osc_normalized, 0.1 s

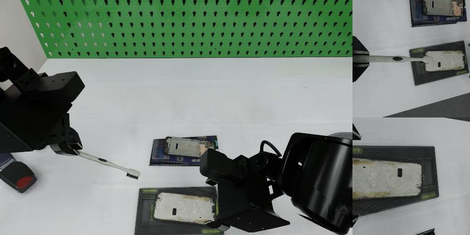R 354 -57 54, 6 53 -85, 99 -13 -1, 96. L 412 240 207, -6 -33 -94, -98 18 0, 10. Camera 131 26 580, 70 -2 -71, -2 -100 1

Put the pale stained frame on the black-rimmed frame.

[0.003, 0.014, -0.005, -0.026, -0.001, 0.001, -0.78, 0.000, 0.000, 0.000, 0.000, 0.000, 0.000, 0.95]
